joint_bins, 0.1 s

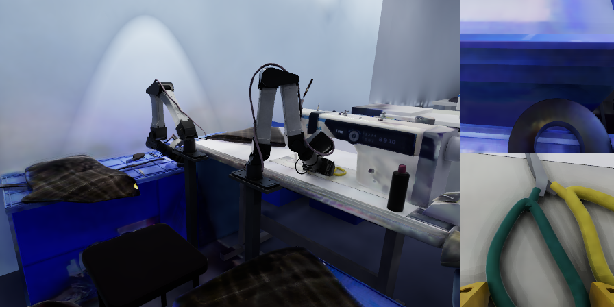R joints -39 95 15 35 -39 -32, 291 -327 12, 83 14 -54, 18 -98 1, 60. L joints 97 133 44 -1 56 94, 102 509 -100, 82 10 -57, 8 -100 -5, 93. Camera -728 -972 410, 61 74 -28, 77 -63 1

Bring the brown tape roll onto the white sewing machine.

128 127 125 131 128 127 99 129 135 130 132 128 129 255
